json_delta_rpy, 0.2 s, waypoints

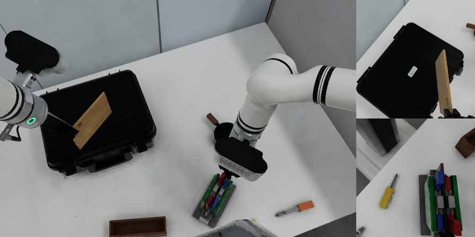R 290 -193 93, -12 15 -98, 78 62 0, 5. L 441 115 256, 17 -22 -96, -79 -61 0, 5. Camera 90 12 841, 45 -17 -88, -35 -94 0

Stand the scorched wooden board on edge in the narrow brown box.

{"right": {"position": {"x": 0.1, "y": -0.8, "z": 25.3}, "rotation": {"roll": -0.1, "pitch": 0.0, "yaw": -0.1}, "grip": 0.00}, "left": {"position": {"x": 0.1, "y": 0.3, "z": 0.0}, "grip": 0.00}}
